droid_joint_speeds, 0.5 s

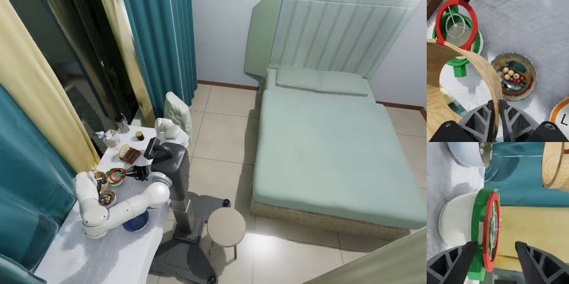R joints -33 -44 -35 -113 17 54 -69, 392 -90 93, 96 26 -14, 13 4 99, 44. L joints -29 -43 34 -102 -14 -4 -56, 456 120 216, 19 -24 -95, -58 75 -31, 3. Camera -374 658 1519, 10 -62 -78, -99 -16 0

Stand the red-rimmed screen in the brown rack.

[0.01, -0.03, 0.01, 0.04, 0.01, -0.02, 0.03, 0.47, 0.00, 0.00, 0.00, 0.00, 0.00, 0.00, 0.00, 1.00]
